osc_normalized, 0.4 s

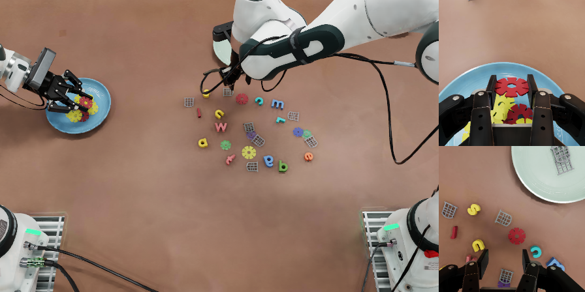R 439 -81 100, -1 5 -100, 40 -92 -5, 53. L 398 378 67, -18 -79 -59, -98 20 4, 39. Camera -214 -5 1083, 42 -1 -91, -2 -100 0

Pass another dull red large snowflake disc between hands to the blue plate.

[0.012, -0.029, -0.078, -0.033, -0.005, 0.055, -0.19, -0.001, 0.029, -0.084, 0.022, -0.009, 0.006, 1.00]
